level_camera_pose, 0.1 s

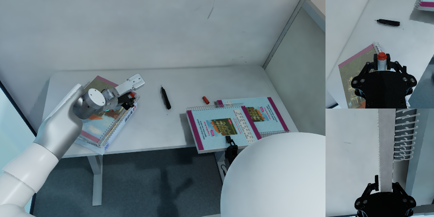R 349 851 499, -11 4 99, -1 100 -4, 20. L -64 701 585, 40 62 67, 60 38 -71, 17. Camera 920, 7 79 61, 100 -9 0
R587713375489504599499600496020 L484675396540562567560538429017

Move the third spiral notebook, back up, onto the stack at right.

R606710377492501600500600499000 L464674398529569566552546428000
